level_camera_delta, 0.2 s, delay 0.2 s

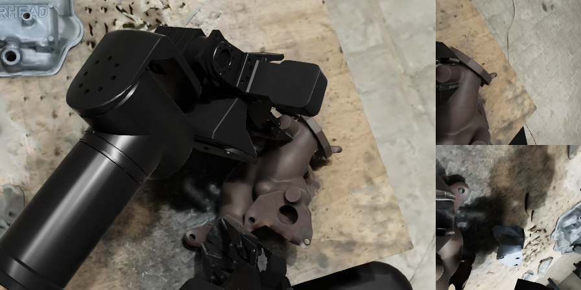R 102 787 51, -25 66 71, 54 -51 67, 32. L 181 760 203, 66 74 -12, -31 12 -94, 23. Camera 851, 12 97 22, 99 -12 0

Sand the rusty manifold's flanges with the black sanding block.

R518493508502500499468 L500500500500500500477
